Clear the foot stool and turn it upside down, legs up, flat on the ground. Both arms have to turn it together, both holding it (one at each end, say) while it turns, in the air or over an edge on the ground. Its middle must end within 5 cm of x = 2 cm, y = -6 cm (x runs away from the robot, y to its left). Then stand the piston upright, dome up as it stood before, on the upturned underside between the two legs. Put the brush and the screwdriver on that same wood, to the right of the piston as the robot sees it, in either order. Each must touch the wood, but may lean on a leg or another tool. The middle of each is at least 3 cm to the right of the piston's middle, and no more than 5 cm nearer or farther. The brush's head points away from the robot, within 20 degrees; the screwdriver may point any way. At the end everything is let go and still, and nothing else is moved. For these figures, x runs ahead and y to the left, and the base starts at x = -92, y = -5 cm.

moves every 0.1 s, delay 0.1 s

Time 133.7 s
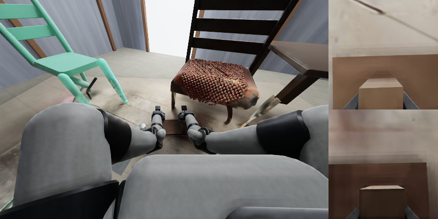C547 R540679386499586551600501500025e540590291 L486680386500586552600500500025e486589292

R502504497 L500502499
R502504497 L501502499
R502504496 L500502499
R502504496 L500502499
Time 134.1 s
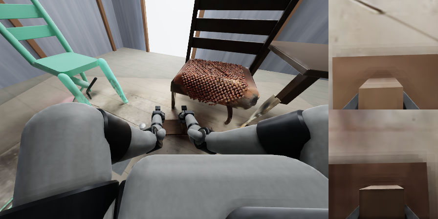C547 R540679386499586551600501500025e540590291 L486680386500586551600500500025e485589292

R501504496499500499526 L500501499500500500526
R501504496499500500526 L500501499500500500526
R503481497497500500518 L500485502500499500518
R502456500496499500500 L499466508500498500500
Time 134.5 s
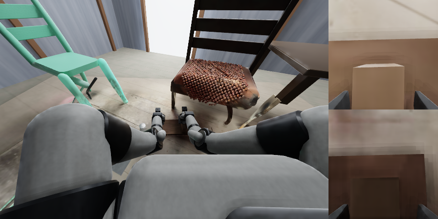C547 R541681384500587550600500500048e540590290 L486683383500587549600499500048e486590291

R509457496498499500500 L500463508500498500500
R517471490499499500500 L503470504499499499500
R520488483497499500500 L499478502499499499500
R526502478496499500500 L493487499499498500539
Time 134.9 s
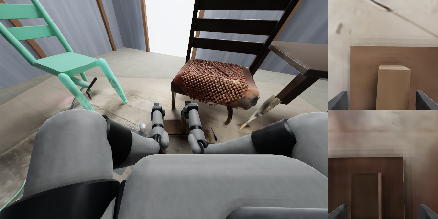C547 R547665382499589546600501500050e539598282 L484671383498589546600500504050e489594286

R530502482497499500500 L490489499499499500539
R532498486 L488489499499499500526e492505497
R520496493499499499500 L491490502501499500507
R520500492e519505494 L484494500500499501500
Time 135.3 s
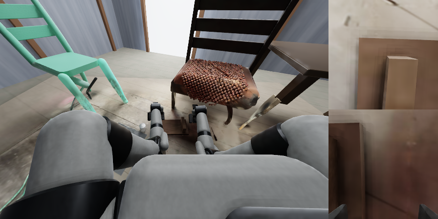C547 R561666373501591541600500499050e546603276 L482668382499590543600499506088e488595285

R523501490499498501500 L480495497499498501500
R532501488499499500500 L477495496
R533506487 L479495496500498500500
R531510488498499500500 L478499493499498500500
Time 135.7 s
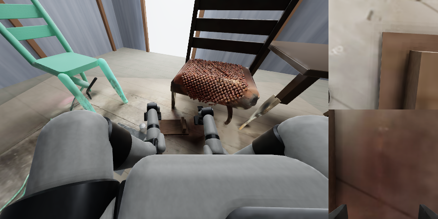C547 R570668368501592539600499500050e555605272 L474667379496591541600500508088e485597284

R528510489 L481500492499498499500
R527508489 L480500492
R526509486500499501500 L481500491499499500500
R526512481 L482502489
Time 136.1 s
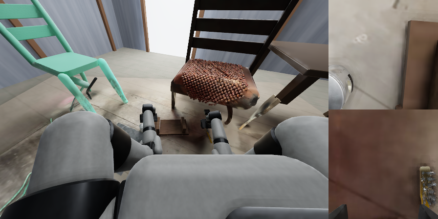C547 R583672363500593537600499501050e562606269 L466668375495592538599500511088e482600281

R517506489 L489499495
R516505491 L488500495501499499500
R519507490500499501500 L488501492500499499500
R523509485 L484501491
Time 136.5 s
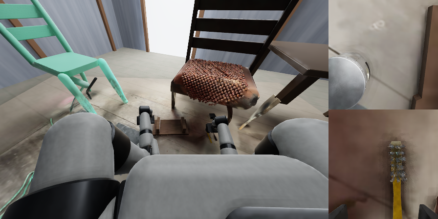C547 R592676356500593536600500501050e566607264 L461670371495593536599500512088e479602278

R519507489 L488501493
R511507491 L491500495500499499500
R509506494 L492498497
R509505494 L491498498
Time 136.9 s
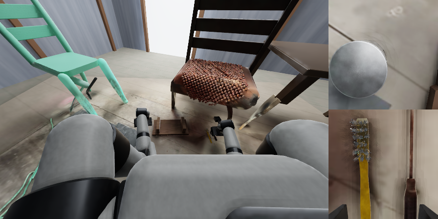C547 R600679351501593536600499501050e570608261 L457671367495594535599501513088e477604276

R509505493 L493498498
R504504496500499501500 L495499498
R502503498 L496498500500500500500
R503502499 L496497501
